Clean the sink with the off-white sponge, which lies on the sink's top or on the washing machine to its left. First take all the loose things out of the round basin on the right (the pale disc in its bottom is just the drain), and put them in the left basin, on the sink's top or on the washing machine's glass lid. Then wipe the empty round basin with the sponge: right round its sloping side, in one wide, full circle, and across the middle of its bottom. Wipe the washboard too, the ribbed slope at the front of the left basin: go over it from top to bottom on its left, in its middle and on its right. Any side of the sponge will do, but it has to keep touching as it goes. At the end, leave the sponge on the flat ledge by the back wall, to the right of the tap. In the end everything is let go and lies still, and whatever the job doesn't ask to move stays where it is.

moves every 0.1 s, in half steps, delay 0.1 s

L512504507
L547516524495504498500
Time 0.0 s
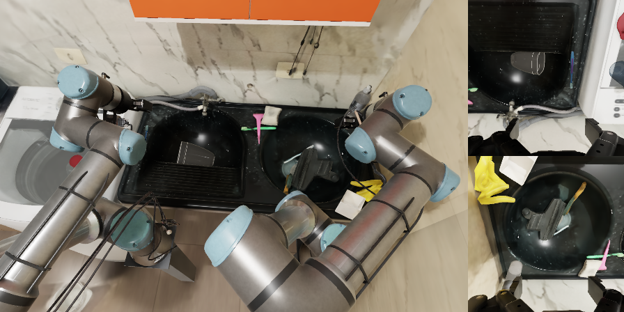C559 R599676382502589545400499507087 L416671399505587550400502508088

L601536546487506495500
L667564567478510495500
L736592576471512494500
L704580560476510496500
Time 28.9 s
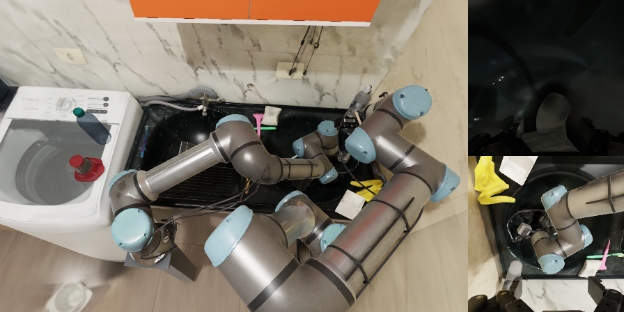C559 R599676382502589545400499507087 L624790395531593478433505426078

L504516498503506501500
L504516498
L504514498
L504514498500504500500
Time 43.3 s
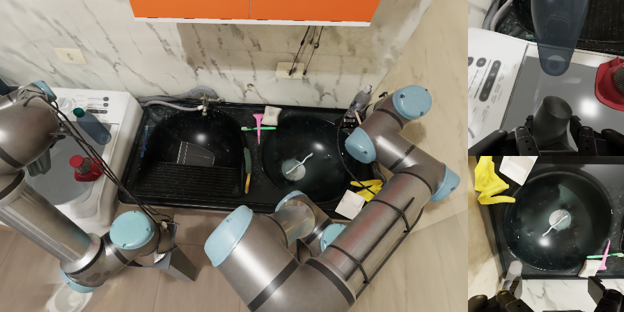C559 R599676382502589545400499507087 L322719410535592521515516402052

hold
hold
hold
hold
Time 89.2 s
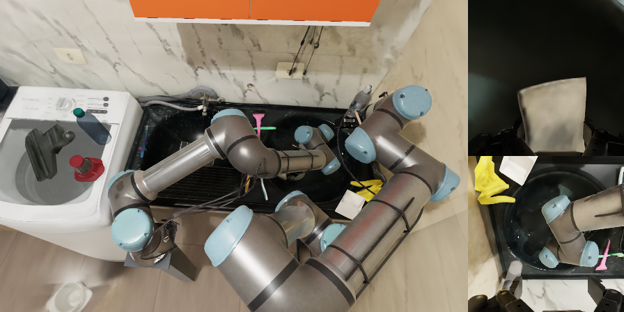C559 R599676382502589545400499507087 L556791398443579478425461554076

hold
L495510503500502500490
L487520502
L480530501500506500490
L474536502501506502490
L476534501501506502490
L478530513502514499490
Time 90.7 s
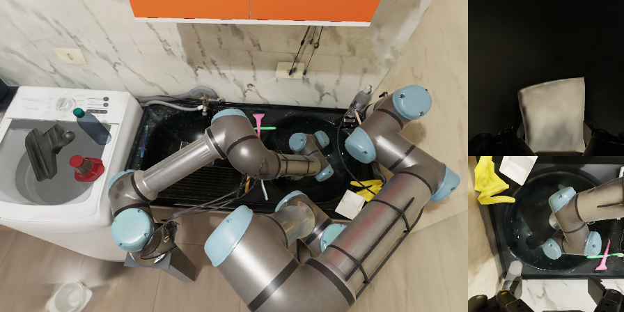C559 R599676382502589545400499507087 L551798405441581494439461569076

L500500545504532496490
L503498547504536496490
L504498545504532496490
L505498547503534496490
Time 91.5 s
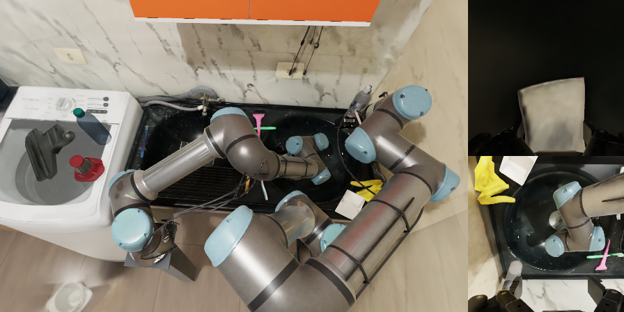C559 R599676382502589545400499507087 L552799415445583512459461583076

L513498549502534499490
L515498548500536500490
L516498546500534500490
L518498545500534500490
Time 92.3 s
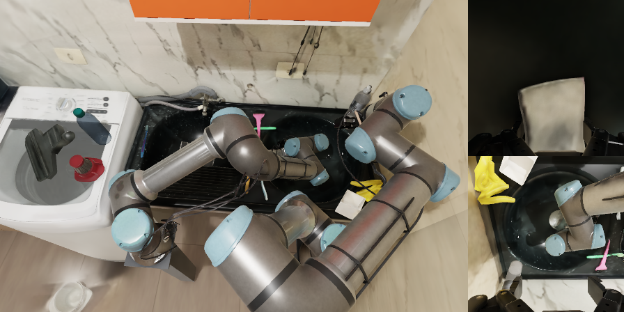C559 R599676382502589545400499507087 L557798426452583527484461591076

L523500542502534499490
L526502543502534499490
L526502539502532499490
L528502538500534500490
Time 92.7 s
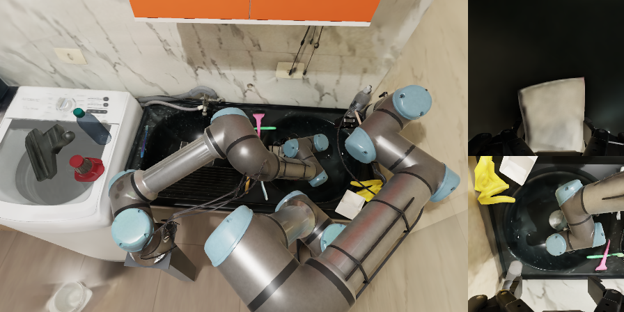C559 R599676382502589545400499507087 L560798431457584534497461592076

L529500537500534500490
L531500536500536500490
L530500534500534500490
L532500533500534500490
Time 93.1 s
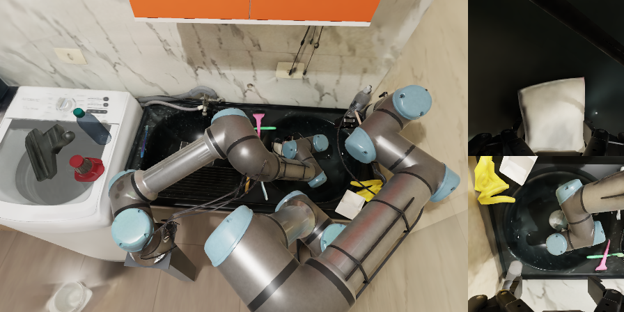C559 R599676382502589545400499507087 L564798435462584540511461592076

L534500532500534500490
L536502532500534500490
L533500531500532500490
L537500529500534500490
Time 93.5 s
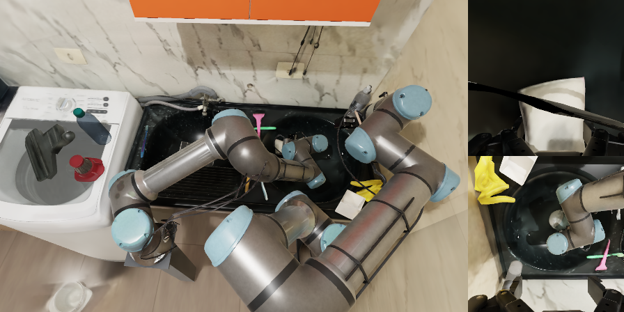C559 R599676382502589545400499507087 L568798438469584545524462589076

L538500528502534499490
L540500527502536499490
L539500525502534499490
L540500523500534500490
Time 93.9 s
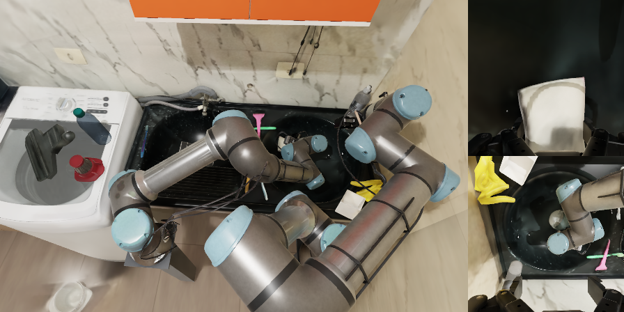C559 R599676382502589545400499507087 L573798441476584549536461585076

L542500522500534500490
L546500520500536500490
L542500517500534500490
L544500516499534498490
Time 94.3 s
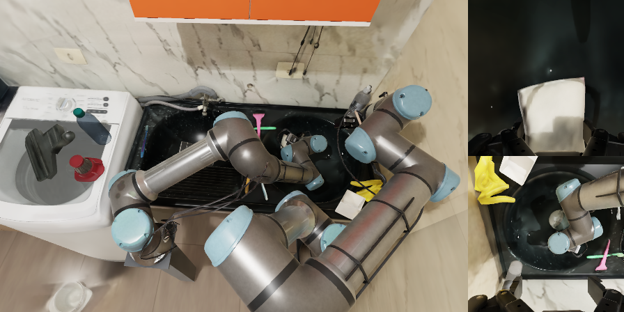C559 R599676382502589545400499507087 L578798444483584552548461579076

L545500514499534498490
L546500513499534498490
L544500512500532500490
L545500509500534500490
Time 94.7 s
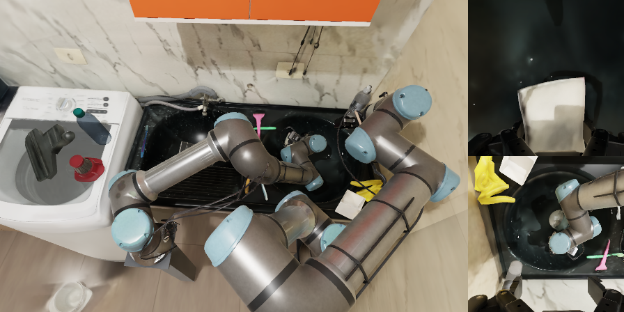C559 R599676382502589545400499507087 L584798445491584553559461571076

L544500507500534500490
L546500507500536500490
L545500505500534500490
L544500503500534500490
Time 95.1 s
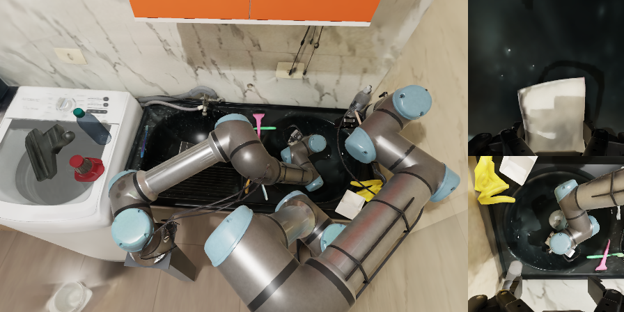C559 R599676382502589545400499507087 L589798446499584554569461562076

L545500500499534498490
L547500499499534498490
L544500498499532498490
L545500496500534500490
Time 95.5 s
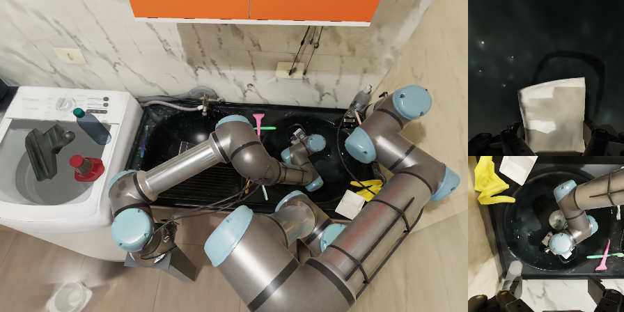C559 R599676382502589545400499507087 L596798445508585553577461550076

L546500493500534500490
L547500492500536500490
L545500491500534500490
L544500490500534500490
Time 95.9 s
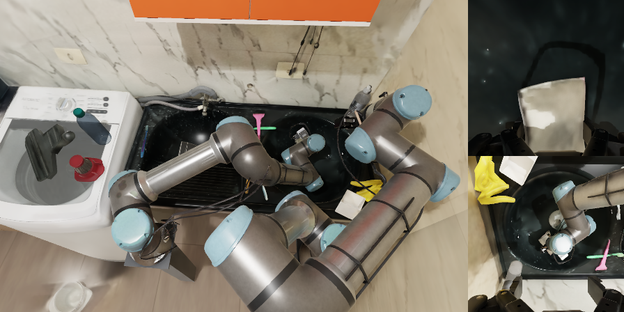C559 R599676382502589545400499507087 L601798444515585551583461540076

L542500486500534500490
L544500485499536498490
L541500484499534498490
L540500482499534498490
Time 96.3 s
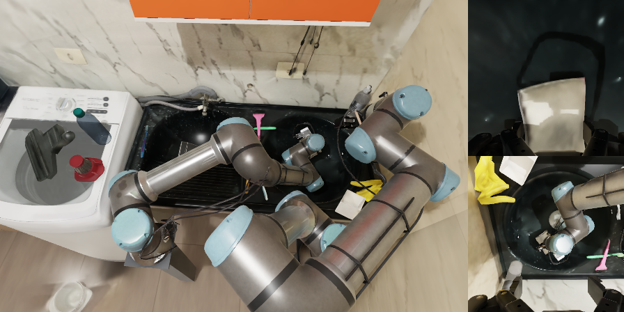C559 R599676382502589545400499507087 L606798443522585548588461528076

L541500480500534500490
L540500478500536500490
L539500479500534500490
L539500474498534501490
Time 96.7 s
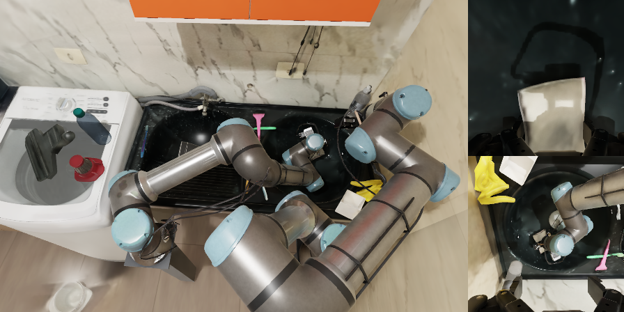C559 R599676382502589545400499507087 L611798440529585544591461515076

L538500472498534501490
L538500472498536501490
L536500473500534500490
L534500470500534500490
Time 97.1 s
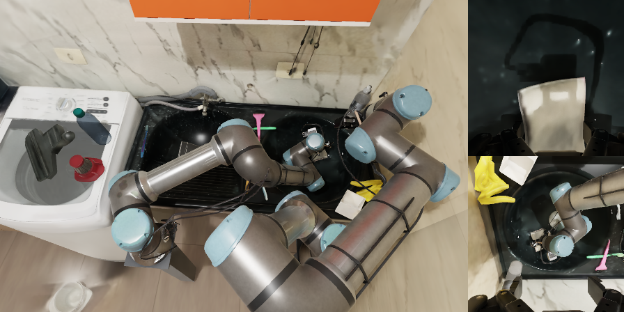C559 R599676382502589545400499507087 L616798437535585539592461501076

L533500468500534500490
L532500466500536500490
L531500467500534500490
L530500465499534498490
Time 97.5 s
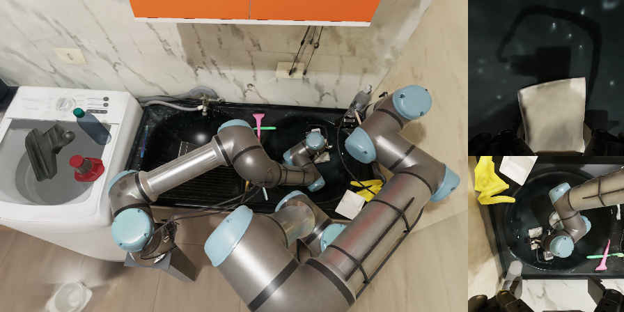C559 R599676382502589545400499507087 L620798433540585534592461488076

L529500463497534499490
L529500459498536501490
L526500463498534501490
L523500462500534500490
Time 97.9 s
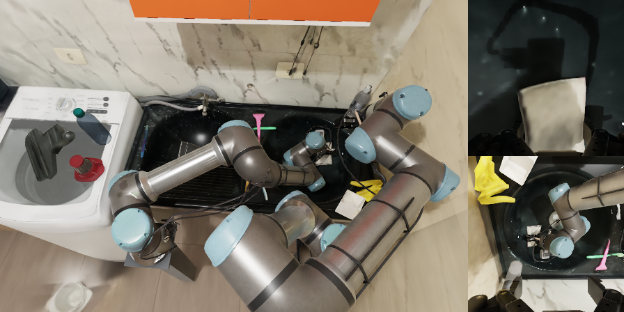C559 R599676382502589545400499507087 L623798429545585527589461475076

L523502460500534500490
L521502456500536500490
L522502458500534500490
L520502454498534501490
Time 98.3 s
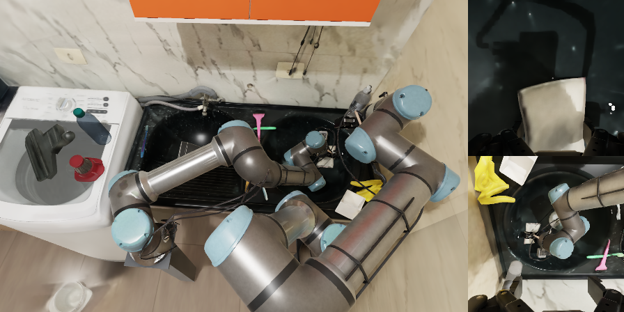C559 R599676382502589545400499507087 L626798424548585520584461463076

L517500454498534501490
L516502452498536501490
L515500454498534501490
L513500454500534500490
